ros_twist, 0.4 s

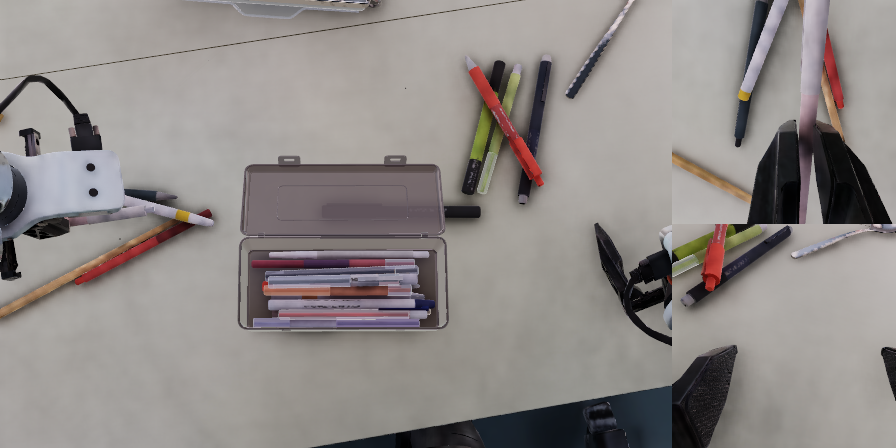R 275 -320 35, 89 13 -44, 22 -97 15, 82. L 337 192 82, 1 -17 -99, -100 -2 -1, 9. Camera 142 -15 844, 20 -3 -98, -15 -99 0

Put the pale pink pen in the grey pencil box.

right_twist: {linear: {x: 0.000, y: 0.000, z: 0.000}, angular: {x: 0.00, y: 0.00, z: 0.00}}
right_gripper: {position: 0.082}
left_twist: {linear: {x: -0.008, y: -0.015, z: 0.004}, angular: {x: 0.01, y: 0.00, z: 0.01}}
left_gripper: {position: 0.000}
